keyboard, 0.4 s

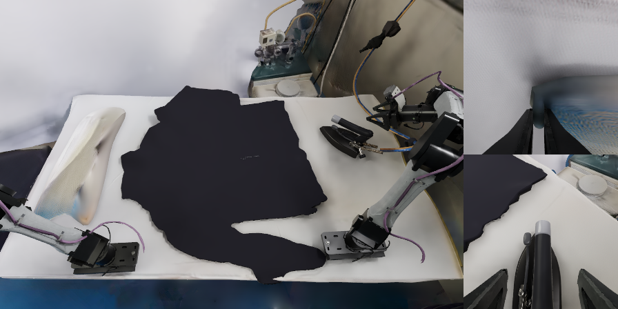R 525 676 596, -64 58 50, 63 2 78, 58. L -687 838 242, 8 100 -2, -7 2 100, 9. Camera 869, 0 85 53, 100 -1 0

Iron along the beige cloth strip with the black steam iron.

R> s1 L> f2 x8
